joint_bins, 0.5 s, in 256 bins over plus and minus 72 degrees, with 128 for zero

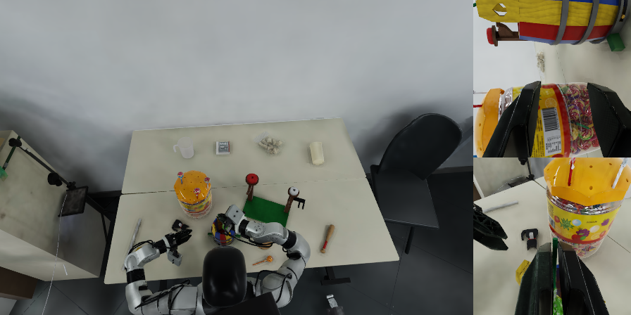R joints -61 -46 16 -34 100 57 -26, 275 30 215, 51 80 -33, 83 -55 -6, 3. L joints -10 60 14 12 27 -75 -23, 249 158 114, 47 -84 -28, -16 24 -96, 36. Camera -106 -13 1159, 57 -3 -82, -5 -100 0

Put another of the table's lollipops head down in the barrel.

153 135 142 123 82 115 150 0 141 136 114 128 99 152 126 110
